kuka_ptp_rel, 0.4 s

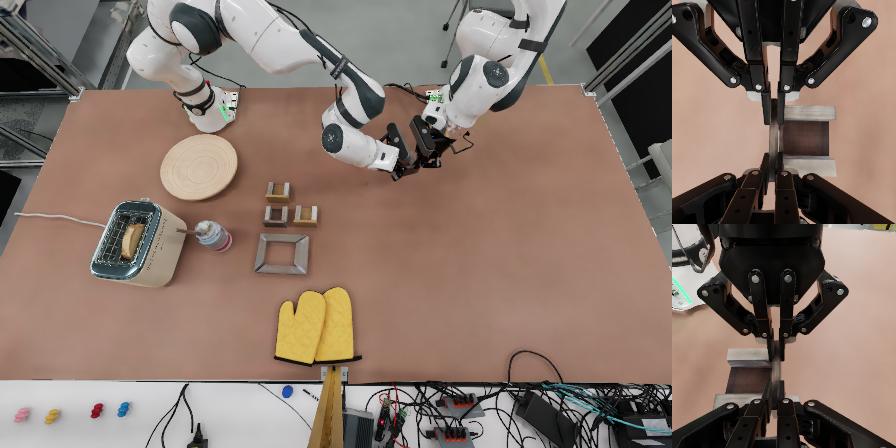R joints 64 45 -4 -81 63 144 -92, 332 245 151, -20 67 -71, 96 28 0, 9. L joints -39 -20 6 -166 -19 156 58, 317 299 147, 6 -26 -96, -96 -27 2, 9. Camera 828 28 931, -35 -1 -94, 0 100 -1

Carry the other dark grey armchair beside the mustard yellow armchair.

R: PTP_REL {A1 0.30, A2 -1.00, A3 -0.46, A4 -0.23, A5 -0.61, A6 -0.56, A7 0.94}
R: GRIP(0.3)
L: PTP_REL {A1 0.96, A2 -1.82, A3 -0.85, A4 0.63, A5 0.41, A6 -2.45, A7 -0.61}
L: GRIP(0.0)
